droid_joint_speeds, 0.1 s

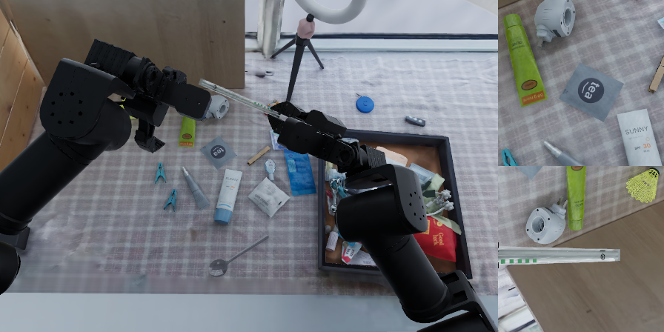R joints -24 -25 26 -118 27 45 53, 591 -73 189, 68 49 -55, 73 -37 57, 12. L joints -70 37 -59 -93 -31 25 -93, 574 152 199, 32 -6 -95, -87 38 -32, 108. Camera 155 3 863, 42 -2 -91, -1 -100 2

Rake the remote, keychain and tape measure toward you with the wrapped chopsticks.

[-0.11, 0.33, 0.07, -0.10, -0.53, 0.70, 0.28, 1.00, 0.00, 0.00, 0.00, 0.00, 0.00, 0.00, 0.00, 0.00]
